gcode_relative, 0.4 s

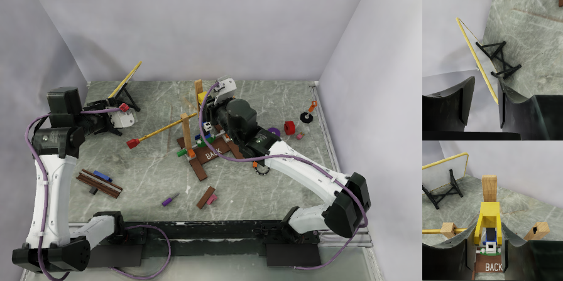R 342 -16 328, 88 47 -11, 47 -88 1, 30. L 300 286 335, 77 -35 -54, -63 -27 -73, 35. Camera -180 -11 963, 51 -2 -86, -1 -100 1

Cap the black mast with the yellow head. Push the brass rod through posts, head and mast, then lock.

T1 G91 G1 X0.7 Y0.3 Z-7.0 A0.0 B0.0 C0.0 S0.0
T2 G91 G1 X-23.7 Y-11.7 Z-18.3 A-13.9 B9.0 C-3.2 S36.4
